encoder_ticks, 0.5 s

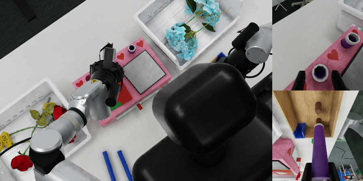R joints -11 -95 50 -123 -90 25 15, 132 -278 161, -4 43 -90, -99 -10 0, 28. L joints -79 40 -95 -84 15 25 18, 432 3 134, 48 -47 -74, -70 -72 0, 48. Camera 104 121 1354, 15 -11 -98, -60 -80 0
1922,971,2615,648,1025,2337,2217,28,1148,2503,965,1097,2217,2330,2250,48

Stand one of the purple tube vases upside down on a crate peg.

1911,1041,2631,710,1049,2355,2200,0,1154,2458,958,1172,2223,2298,2255,48
